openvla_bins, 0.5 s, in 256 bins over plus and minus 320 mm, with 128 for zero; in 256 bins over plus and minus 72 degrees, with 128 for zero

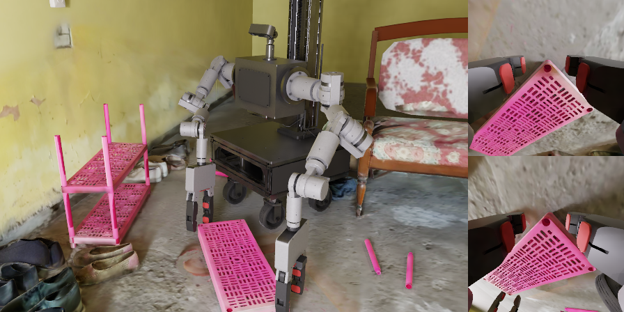R -161 323 1929, -4 99 14, 52 -10 85, 106. L 196 502 1435, 1 94 35, -55 30 -78, 106. Camera 1042, 0 -94 -34

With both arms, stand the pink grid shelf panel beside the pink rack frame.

128 130 129 128 128 128 254 128 130 129 128 128 128 255
